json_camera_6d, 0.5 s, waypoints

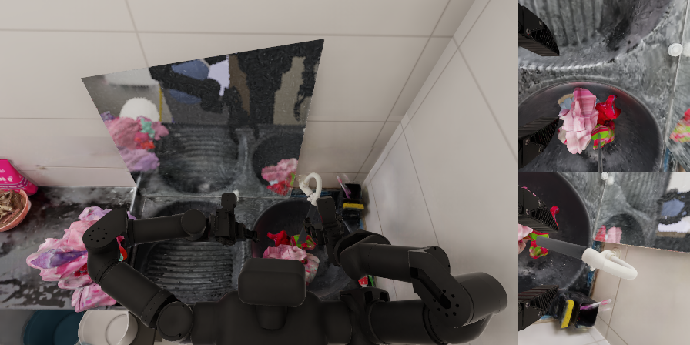R 215 161 1109, 1 -18 98, 98 -21 -4, 73. L -54 260 1222, 26 39 88, 96 -13 -23, 83. Camera 1264, 2 -53 -85
{"right": {"position": [0.215, 0.161, 1.109], "rotation": [-0.211, -0.961, -0.177, 0.978, -0.206, -0.045], "gripper": 0.073}, "left": {"position": [-0.054, 0.260, 1.222], "rotation": [-0.024, -0.913, 0.408, 0.964, -0.129, -0.231], "gripper": 0.083}}

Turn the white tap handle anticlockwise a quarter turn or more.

{"right": {"position": [0.212, 0.168, 1.170], "rotation": [-0.203, -0.960, -0.195, 0.979, -0.201, -0.030], "gripper": 0.073}, "left": {"position": [-0.065, 0.255, 1.220], "rotation": [-0.030, -0.914, 0.404, 0.962, -0.135, -0.236], "gripper": 0.083}}
